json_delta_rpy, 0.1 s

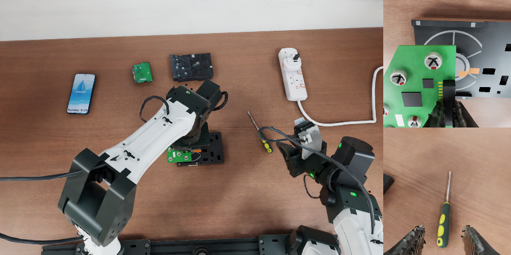R 272 -235 125, 74 34 -58, 42 -91 -1, 31. L 285 32 87, -4 2 -100, 5 -100 -2, 9. Camera 69 25 788, 36 0 -93, -4 -100 -1

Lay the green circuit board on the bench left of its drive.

{"right": {"grip": 0.35}, "left": {"position": {"x": 0.2, "y": 13.0, "z": -0.8}, "rotation": {"roll": -0.2, "pitch": -0.1, "yaw": 0.0}, "grip": 0.00}}
